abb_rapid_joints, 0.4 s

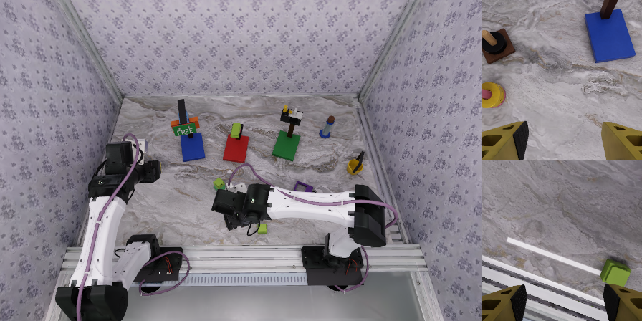R joints 76 91 72 -60 10 55, 104 2 124, 21 15 -97, 35 -94 -6, 55. L joints 0 50 51 -51 1 1, 250 312 199, 64 1 -77, 2 -100 0, 53. Camera -169 -1 957, 50 0 -86, 0 -100 -1
T_ROB_R: MoveAbsJ [76.1,90.6,72.2,-59.9,9.5,54.6], vmax, fine, tool0;
T_ROB_R: g_MoveTo 55.3;
T_ROB_L: MoveAbsJ [0.4,49.6,51.2,-51.2,0.9,0.7], vmax, fine, tool0;
T_ROB_L: g_MoveTo 53.5;

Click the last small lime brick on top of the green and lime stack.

T_ROB_R: MoveAbsJ [84.2,82.5,59.9,-61.9,15.6,75.1], vmax, fine, tool0;
T_ROB_R: g_MoveTo 55.6;
T_ROB_L: g_MoveTo 53.8;
